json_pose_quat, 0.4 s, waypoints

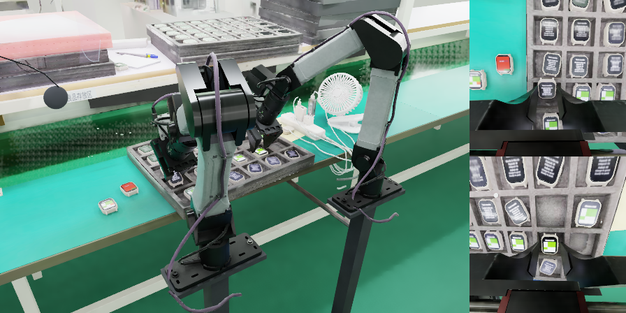R 308 -91 49, 49 10 -86, 7 -99 -7, 47. L 300 192 49, 71 5 -70, 9 -100 2, 39. Camera -495 484 584, 74 -45 -50, -52 -85 0
{"right": {"position": [0.308, -0.091, 0.049], "rotation": [0.043, -0.965, -0.025, -0.258], "gripper": 0.047}, "left": {"position": [0.300, 0.192, 0.049], "rotation": [0.008, -0.921, -0.048, -0.386], "gripper": 0.039}}

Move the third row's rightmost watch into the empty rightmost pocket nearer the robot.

{"right": {"position": [0.332, -0.107, 0.089], "rotation": [0.064, -0.958, -0.016, -0.280], "gripper": 0.046}, "left": {"position": [0.301, 0.193, 0.043], "rotation": [0.009, -0.919, -0.047, -0.392], "gripper": 0.027}}
